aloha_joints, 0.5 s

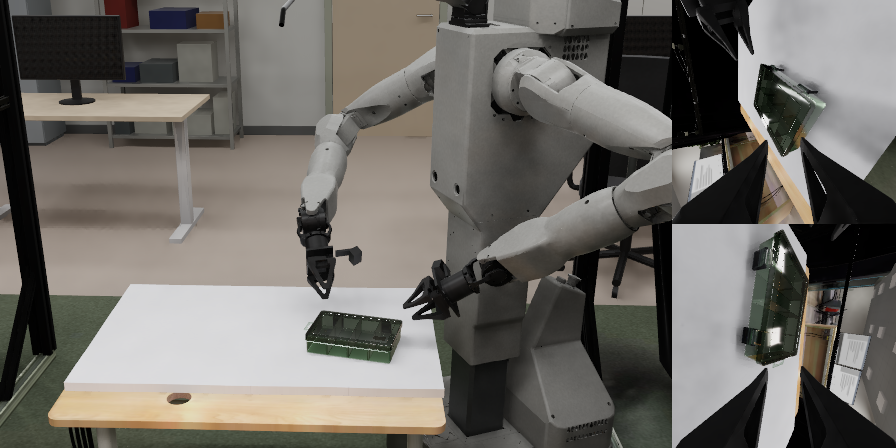R joints -49 -39 86 97 36 17 15, 494 89 93, 13 84 -52, 17 50 85, 38. L joints -27 81 -31 -128 -18 21 -12, 349 262 94, 75 -38 -55, -58 3 -81, 38. Camera 1061 1694 881, -33 -88 -34, -94 35 0
[-0.474, 1.420, -0.550, -2.230, -0.320, 0.372, -0.214, 0.42, -0.859, -0.685, 1.494, 1.691, 0.622, 0.299, 0.263, 0.42]

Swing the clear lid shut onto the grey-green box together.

[-0.469, 1.412, -0.556, -2.230, -0.326, 0.371, -0.211, 0.45, -0.859, -0.684, 1.497, 1.685, 0.624, 0.315, 0.256, 0.44]
